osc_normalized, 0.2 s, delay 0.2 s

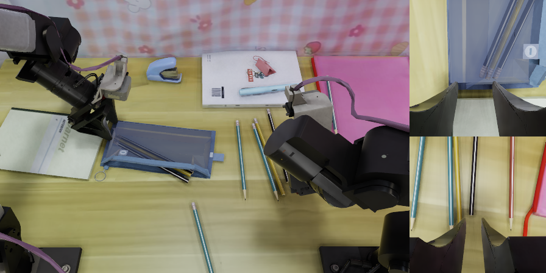R 161 -172 62, 72 6 -69, 17 -98 8, 19. L 286 190 23, -9 -64 -76, -99 11 2, 42. Camera -141 -5 590, 58 0 -82, 0 -100 0

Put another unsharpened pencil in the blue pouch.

[0.002, 0.001, 0.006, -0.003, 0.000, 0.003, 0.55, 0.000, 0.000, 0.000, 0.000, 0.000, 0.000, 0.04]
